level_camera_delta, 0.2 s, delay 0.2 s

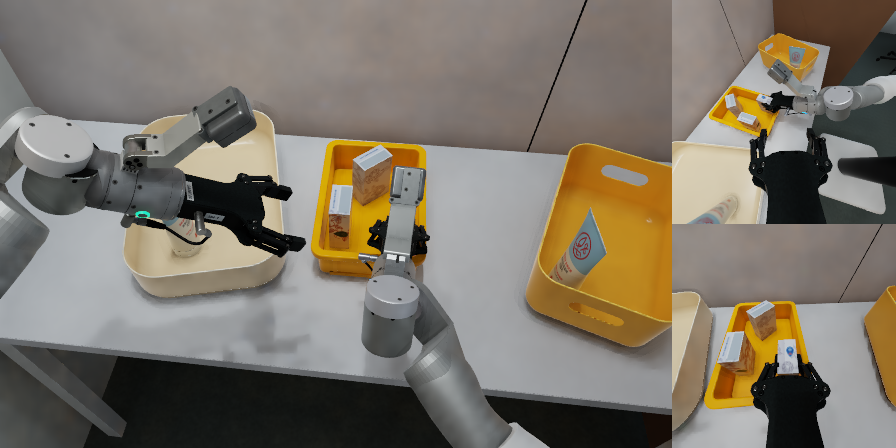R 94 672 504, 16 47 87, 98 -1 -17, 29. L -63 505 390, 80 57 21, 25 0 -97, 72. Camera 761, -1 80 60, 100 1 0

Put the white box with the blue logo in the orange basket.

R494451511500500500490 L500500500500500500501
